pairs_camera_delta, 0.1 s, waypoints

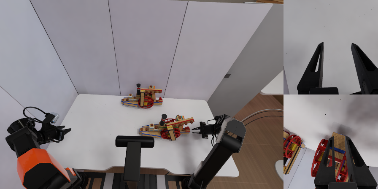R 367 259 833, -60 30 74, -3 92 -39, 15. L -415 187 647, 18 0 98, 96 23 -18, 40. Camera 808, 4 -69 -72

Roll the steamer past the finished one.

R: position x=-15 y=+4 z=+3 rotation rx=-0.4 ry=-0.3 rz=+0.2 grip=+1 | L: position x=+1 y=-1 z=+0 rotation rx=-0.1 ry=+0.2 rz=+0.1 grip=+1
